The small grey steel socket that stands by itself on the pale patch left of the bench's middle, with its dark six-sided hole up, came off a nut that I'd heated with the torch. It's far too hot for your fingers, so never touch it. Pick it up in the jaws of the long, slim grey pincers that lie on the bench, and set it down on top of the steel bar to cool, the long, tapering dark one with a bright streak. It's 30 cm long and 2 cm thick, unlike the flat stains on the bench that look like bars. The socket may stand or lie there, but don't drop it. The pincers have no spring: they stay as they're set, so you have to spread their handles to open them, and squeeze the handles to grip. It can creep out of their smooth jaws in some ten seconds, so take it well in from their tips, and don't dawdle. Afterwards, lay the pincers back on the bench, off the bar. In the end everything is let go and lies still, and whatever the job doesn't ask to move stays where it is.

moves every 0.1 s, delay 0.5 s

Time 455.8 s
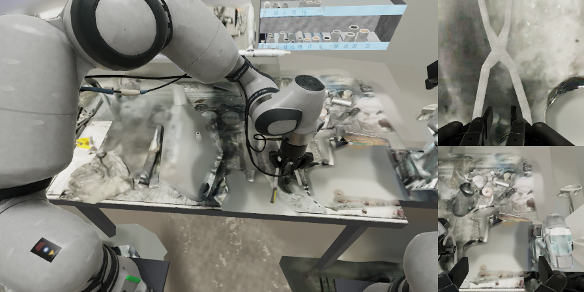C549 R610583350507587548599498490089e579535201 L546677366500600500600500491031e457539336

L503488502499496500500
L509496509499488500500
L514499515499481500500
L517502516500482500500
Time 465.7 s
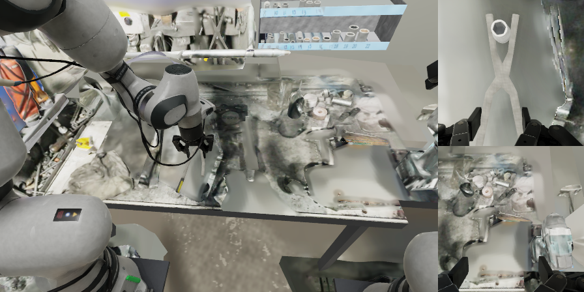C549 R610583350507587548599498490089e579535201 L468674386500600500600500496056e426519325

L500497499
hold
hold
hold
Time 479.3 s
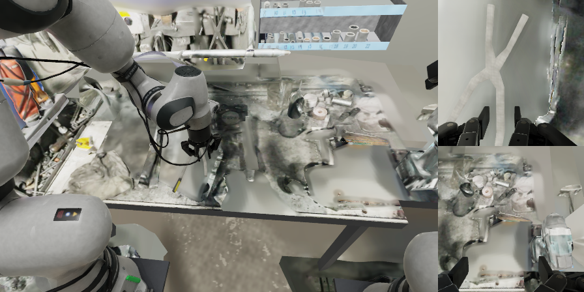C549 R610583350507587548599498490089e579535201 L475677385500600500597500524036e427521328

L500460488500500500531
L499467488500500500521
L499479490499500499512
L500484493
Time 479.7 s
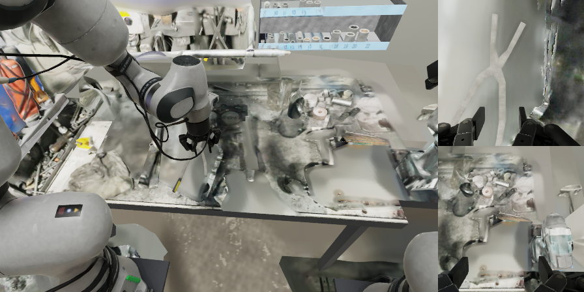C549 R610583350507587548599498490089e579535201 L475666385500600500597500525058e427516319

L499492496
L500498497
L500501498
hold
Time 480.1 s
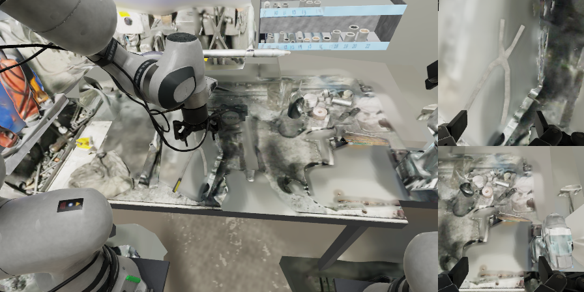C549 R610583350507587548599498490089e579535201 L475652381500600501597500525089e430510303

hold
hold
hold
hold
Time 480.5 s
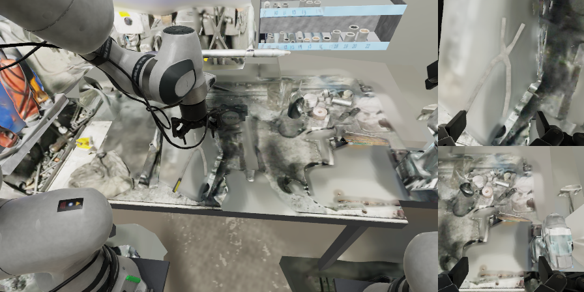C549 R610583350507587548599498490089e579535201 L475650380500600500597500525089e431509299

hold
hold
hold
hold
hold
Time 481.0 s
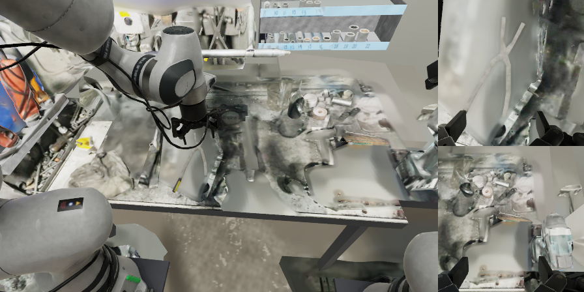C549 R610583350507587548599498490089e579535201 L475650380500600500597500525089e431509299

hold
hold
hold
hold
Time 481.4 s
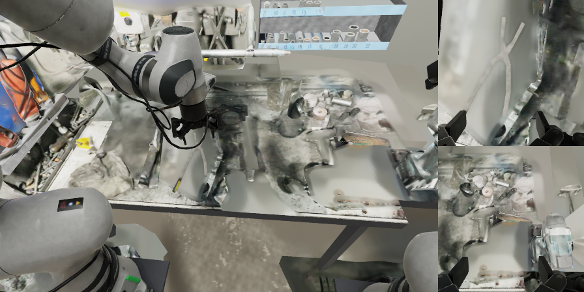C549 R610583350507587548599498490089e579535201 L475650380500600500597500525089e431509299

done
